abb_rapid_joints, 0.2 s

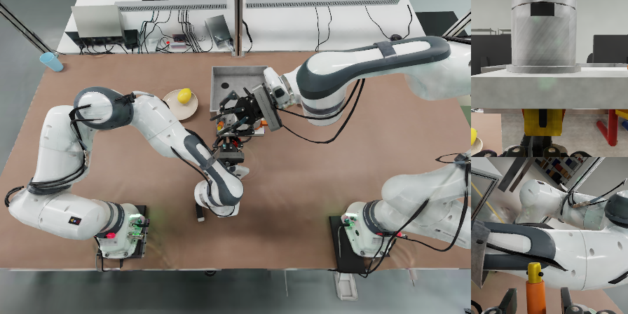R joints -37 39 105 -131 53 164 -145, 243 76 418, -29 90 -33, 61 44 66, 42. L joints -17 61 -64 -134 139 51 -140, 347 55 188, 100 1 2, 1 -100 0, 9. Camera -54 20 937, 35 1 -94, -1 -100 -1
T_ROB_R: MoveAbsJ [-36.8,39.3,105.4,-130.8,53.4,164.5,-145.1], vmax, fine, tool0;
T_ROB_R: g_MoveTo 42.0;
T_ROB_L: MoveAbsJ [-17.3,61.2,-64.0,-133.5,138.7,50.6,-139.5], vmax, fine, tool0;
T_ROB_L: g_MoveTo 8.6;

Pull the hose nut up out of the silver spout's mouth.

T_ROB_R: MoveAbsJ [-37.5,39.0,105.6,-131.2,52.7,164.1,-144.8], vmax, fine, tool0;
T_ROB_R: g_MoveTo 42.4;
T_ROB_L: g_MoveTo 0.2;
